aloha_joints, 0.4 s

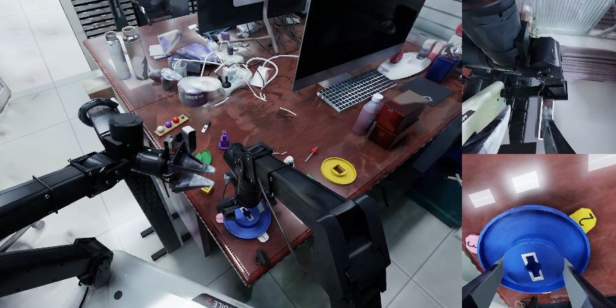R joints 48 124 101 -66 1 8, 279 13 23, 1 1 -100, 66 -75 0, 75. L joints -11 56 37 6 71 -74, 215 90 244, 12 -99 -8, 0 -8 100, 44. Camera -43 -61 654, 61 24 -75, 36 -93 0
[-0.196, 0.982, 0.643, 0.107, 1.243, -1.296, 0.50, 0.840, 2.158, 1.765, -1.150, 0.013, 0.136, 0.85]

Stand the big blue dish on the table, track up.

[-0.194, 0.989, 0.641, 0.070, 1.254, -1.296, 0.51, 0.843, 2.152, 1.767, -1.167, 0.024, 0.143, 0.39]
